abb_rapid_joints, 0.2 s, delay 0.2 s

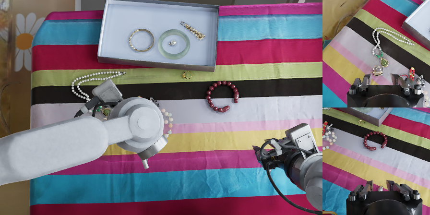R joints 48 21 -112 121 103 -22 26, 443 -228 58, 47 21 -86, 41 -91 0, 31. L joints -24 -62 73 -98 -154 -22 -81, 511 113 63, 33 23 -92, 59 -80 1, 45. Camera 170 13 1119, 33 -1 -94, -4 -100 0
T_ROB_R: MoveAbsJ [48.4,21.0,-111.7,120.9,102.8,-21.9,25.6], vmax, fine, tool0;
T_ROB_R: g_MoveTo 30.7;
T_ROB_L: MoveAbsJ [-24.3,-61.7,73.2,-98.5,-153.8,-22.3,-81.2], vmax, fine, tool0;
T_ROB_L: g_MoveTo 44.9;

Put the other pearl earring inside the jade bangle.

T_ROB_R: MoveAbsJ [49.8,16.2,-113.4,123.0,100.7,-23.7,25.5], vmax, fine, tool0;
T_ROB_R: g_MoveTo 29.6;
T_ROB_L: MoveAbsJ [-23.8,-63.0,72.3,-96.9,-155.3,-25.8,-83.4], vmax, fine, tool0;
T_ROB_L: g_MoveTo 45.7;
